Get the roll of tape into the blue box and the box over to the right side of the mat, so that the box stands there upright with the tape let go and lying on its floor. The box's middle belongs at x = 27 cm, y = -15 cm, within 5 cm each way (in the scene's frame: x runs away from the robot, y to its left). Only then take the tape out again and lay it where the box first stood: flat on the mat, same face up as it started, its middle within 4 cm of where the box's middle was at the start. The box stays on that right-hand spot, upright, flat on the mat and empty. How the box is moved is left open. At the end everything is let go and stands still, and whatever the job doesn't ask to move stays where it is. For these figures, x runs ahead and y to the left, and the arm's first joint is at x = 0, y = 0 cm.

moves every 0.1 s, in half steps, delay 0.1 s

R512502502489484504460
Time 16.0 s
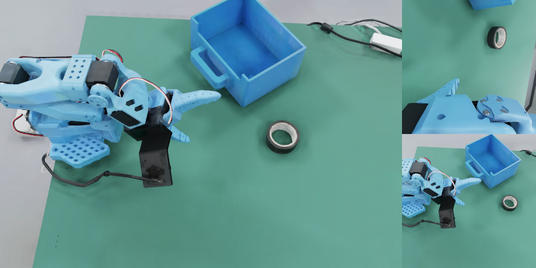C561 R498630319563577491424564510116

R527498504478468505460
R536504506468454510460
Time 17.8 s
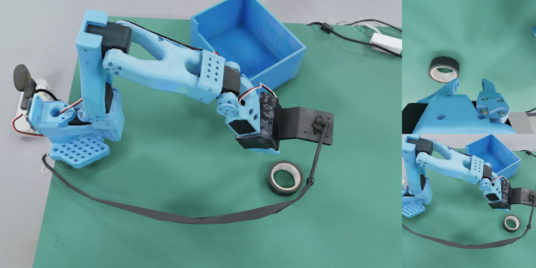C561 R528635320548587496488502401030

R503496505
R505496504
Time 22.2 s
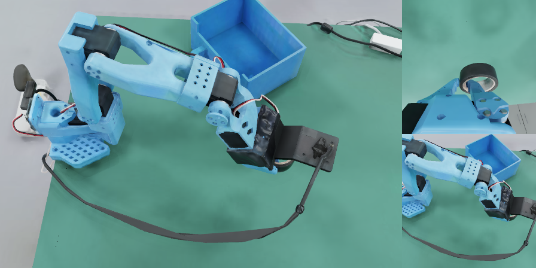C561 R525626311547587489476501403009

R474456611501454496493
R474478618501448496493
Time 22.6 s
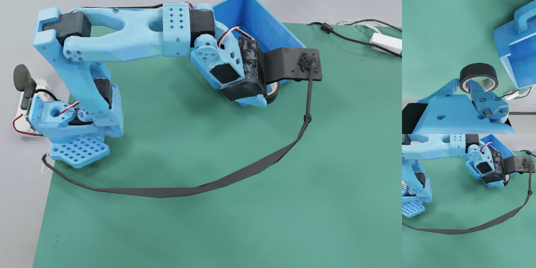C561 R521619333550586506510501400009

R468506621500444500493
R468508621500446500492
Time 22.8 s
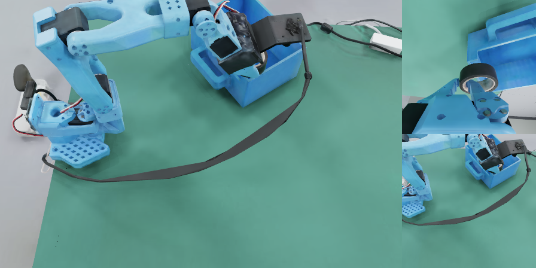C561 R518619346548586516530501404009

R474508598500458500492
R482504573500470500492
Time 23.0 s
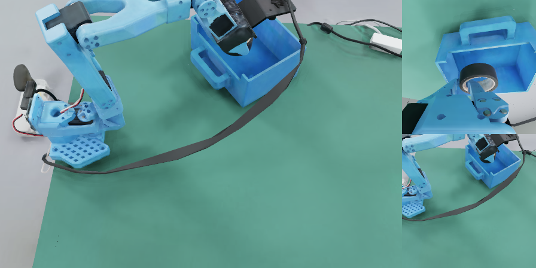C561 R514621357542587523546501411009

R492500538500486500492
R496500515
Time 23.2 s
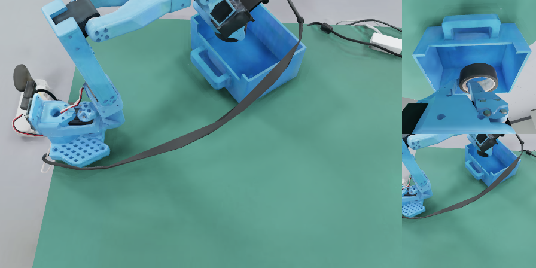C561 R513621363540587527554501416009

R499498504
hold
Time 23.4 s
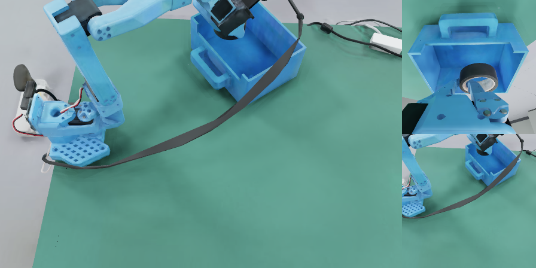C561 R513621363540587527555501416009

hold
hold
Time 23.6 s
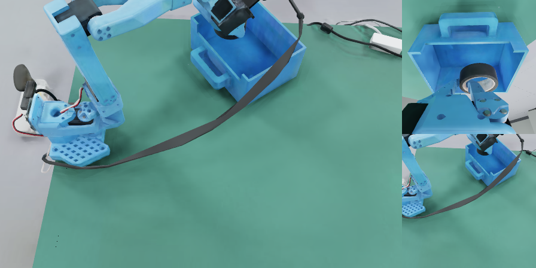C561 R513621363540587528555501416009

hold
hold
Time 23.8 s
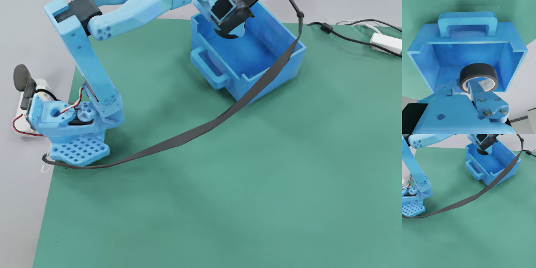C561 R513621364541587528555501417009

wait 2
R505520504
R509542508
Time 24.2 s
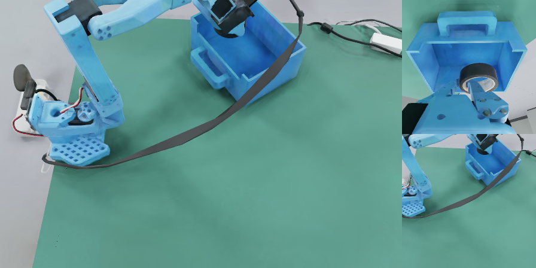C561 R514621364541587528555501417009

R512558507
R508562506
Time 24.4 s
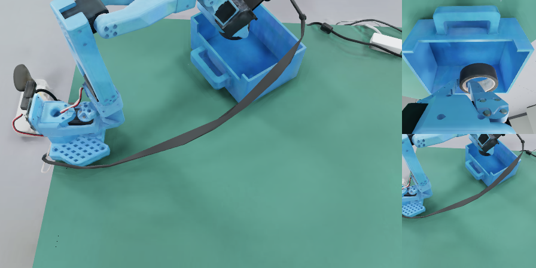C561 R515625366542586529555501417009

R506554505
R503530503
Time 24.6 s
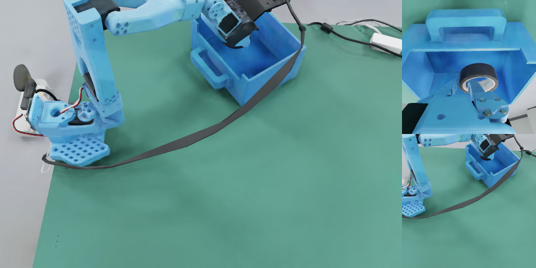C561 R517631367542586529555501417009

R503526500
R506528502
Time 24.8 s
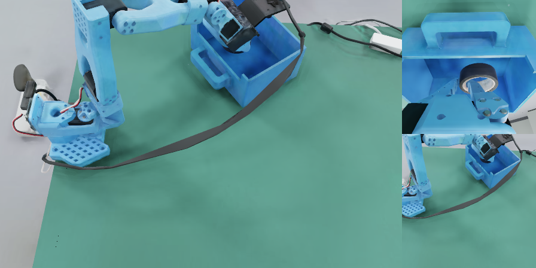C561 R517633367541586529555501417009

R504528501
R503522500
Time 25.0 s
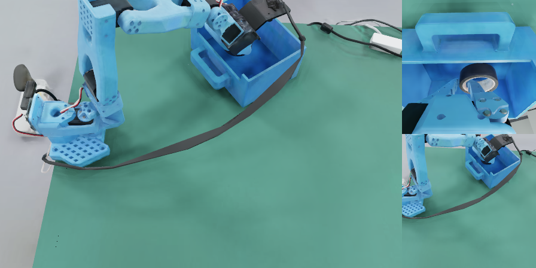C561 R518636367541586529555501417009

R503518500
R504516501
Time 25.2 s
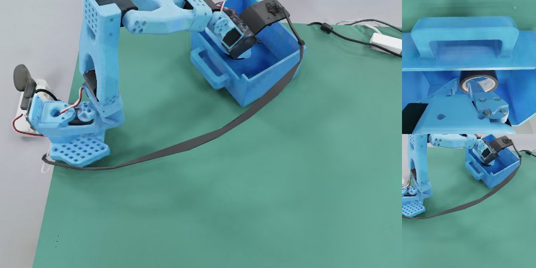C561 R518638367541587528555501417009

R503516500
R503514500
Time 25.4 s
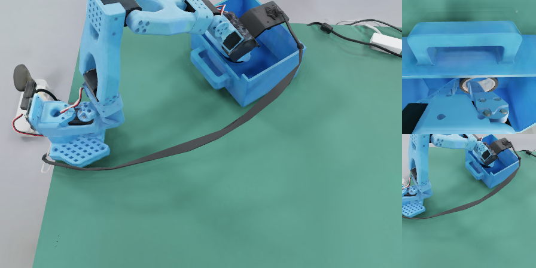C561 R518641367540587528555501417009

R504512501
R504506501
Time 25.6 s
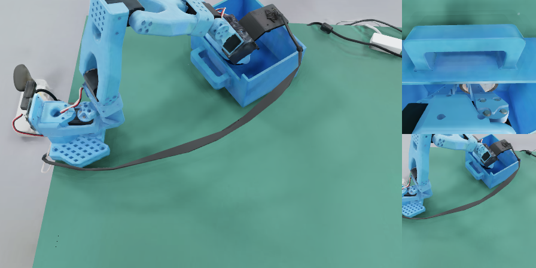C561 R518642367539588528555501417009

hold
hold
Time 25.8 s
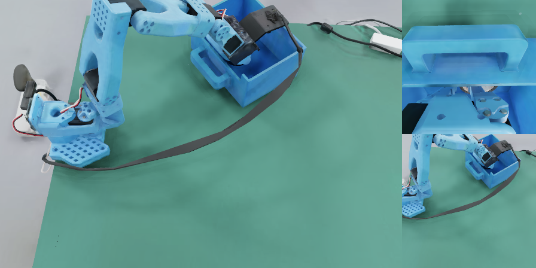C561 R518642368540588528555501417009

hold
R509500489501504498521
R515500479501510498521
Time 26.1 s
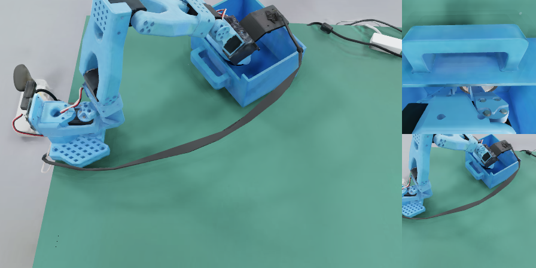C561 R518642368540587528555501417010

R505482481500506500517
R497464485500502500505
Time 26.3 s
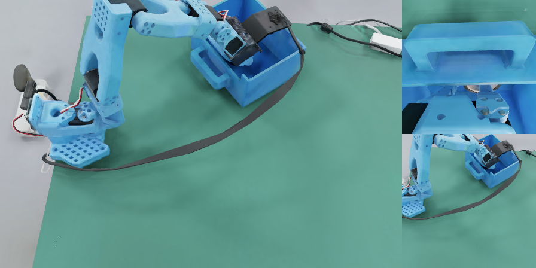C561 R519642367541587527554501416026

R494424482498502499500
R490398471496502502500
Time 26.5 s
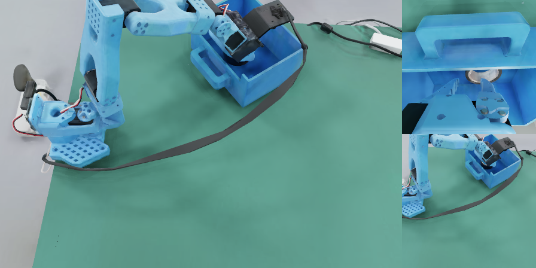C561 R519637365541587527553501415028

R517412441490506500500
R540438416482508500500
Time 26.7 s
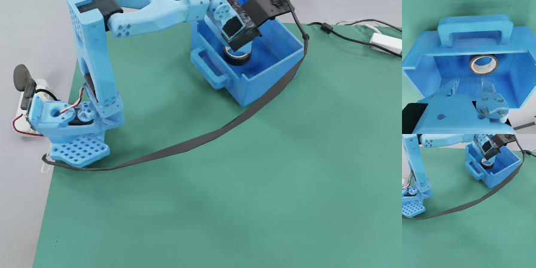C561 R518628362539589523552500415029

R542474420482508506500
R536500439487506507500
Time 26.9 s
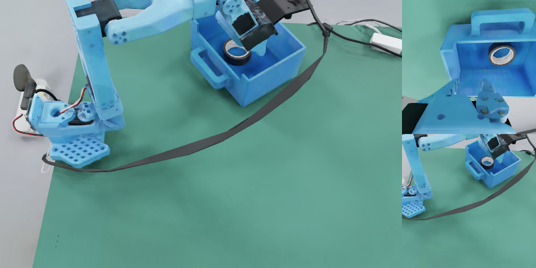C561 R522621353540590517550494414029

R515510466492504506500
R504502485
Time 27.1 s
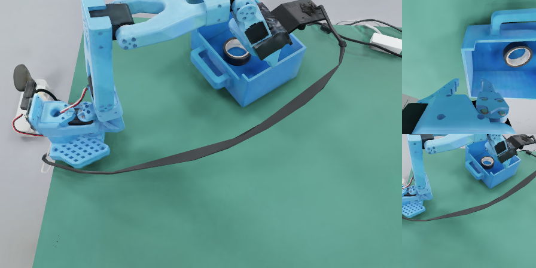C561 R525622349538592513549492413029

R498502496
R500500497
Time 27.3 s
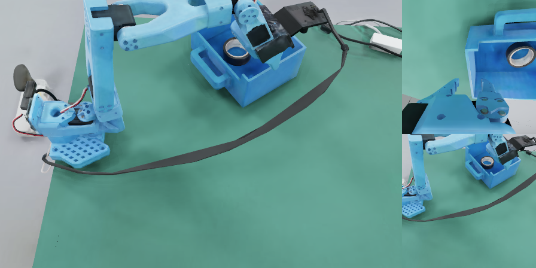C561 R525622348538592512548492413029

R498500496
R499500494
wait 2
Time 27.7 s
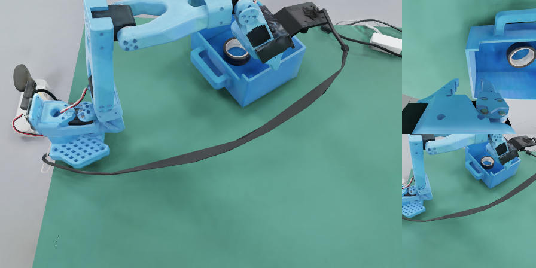C561 R525622348538592512548492413029

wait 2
R503516505499498502500
R510528510500496500500
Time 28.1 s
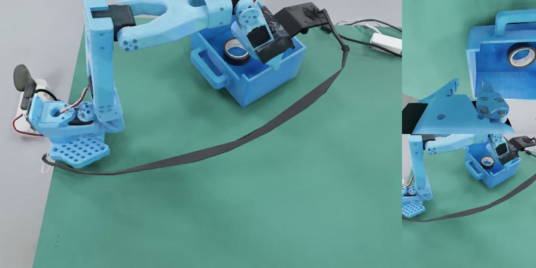C561 R526622348538592512548492413029

R508522509
R504522508
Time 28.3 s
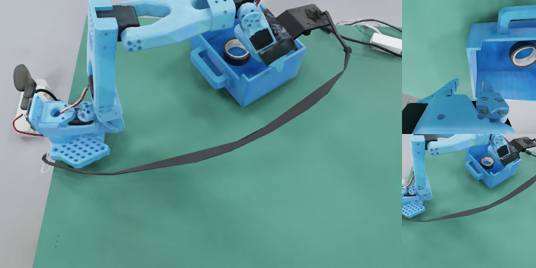C561 R527624348539591513549491413029

R505522507
R503524505
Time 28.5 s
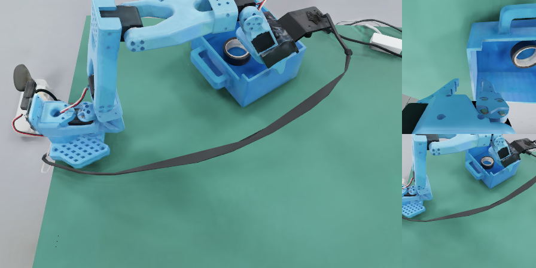C561 R528625349539591513549491413029

R503520505
R502520507
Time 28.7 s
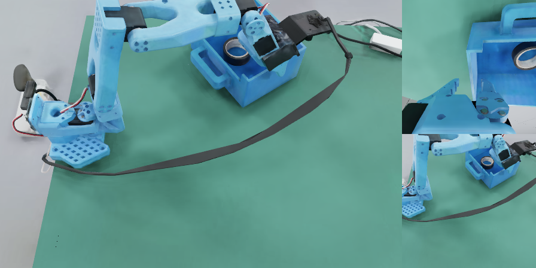C561 R529627349539591513549491413029

R502518507
R502518507499498502500
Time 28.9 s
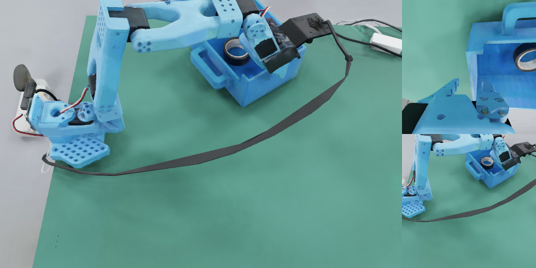C561 R529629349539591513549491413029

R502514507
R501508506
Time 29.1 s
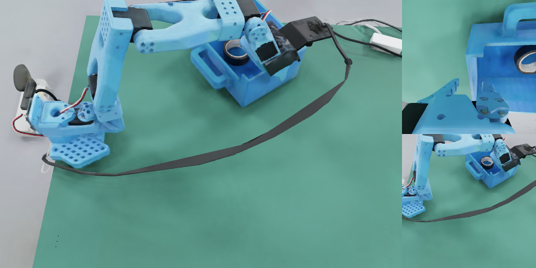C561 R529630349538592512549491413029

R499506504
R499504504
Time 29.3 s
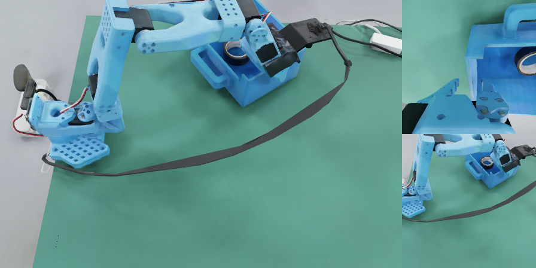C561 R529631349538592512549491413029

R498502506
R499502504
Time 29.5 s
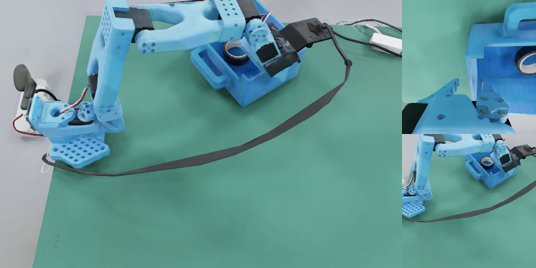C561 R530631349538592513549491413029

R499502504
R499502504
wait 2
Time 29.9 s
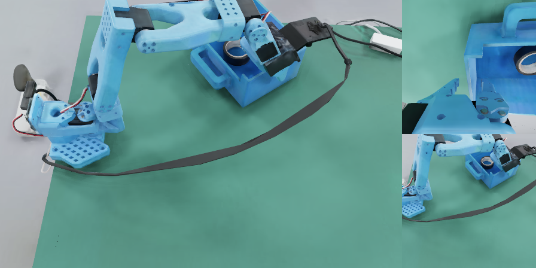C561 R529631350538592513549491413029

hold
R500500500500500500471
